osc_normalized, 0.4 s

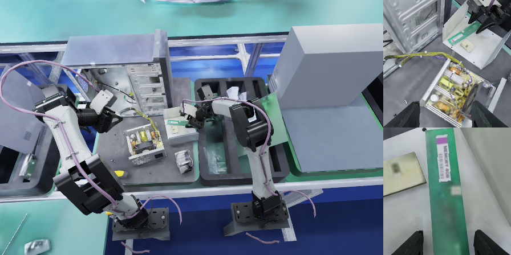R 428 24 125, 12 60 -79, 97 -23 -2, 38. L 320 288 372, 47 -53 -71, -70 -71 7, 39. Camera -111 38 1001, 50 -3 -86, -6 -100 0

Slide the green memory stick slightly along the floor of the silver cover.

[-0.081, -0.137, 0.205, 0.000, 0.021, 0.020, 0.13, -0.236, 0.074, -0.300, -0.161, 0.241, 0.755, 0.11]
